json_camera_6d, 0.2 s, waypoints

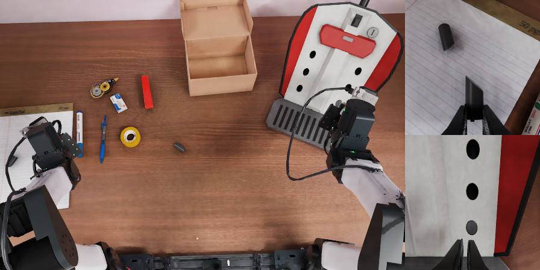R 367 -72 876, 31 -54 78, 91 42 -8, 5. L -401 27 918, -45 -24 86, 77 -60 23, 12. Camera 913, 0 -35 -94
{"right": {"position": [0.367, -0.072, 0.876], "rotation": [0.287, -0.734, -0.616, 0.906, 0.417, -0.076], "gripper": 0.005}, "left": {"position": [-0.401, 0.027, 0.918], "rotation": [-0.462, -0.764, -0.450, 0.766, -0.600, 0.231], "gripper": 0.012}}

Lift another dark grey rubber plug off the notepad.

{"right": {"position": [0.367, -0.072, 0.875], "rotation": [0.287, -0.734, -0.616, 0.906, 0.417, -0.076], "gripper": 0.005}, "left": {"position": [-0.403, 0.020, 0.912], "rotation": [-0.450, -0.759, -0.471, 0.771, -0.596, 0.225], "gripper": 0.005}}
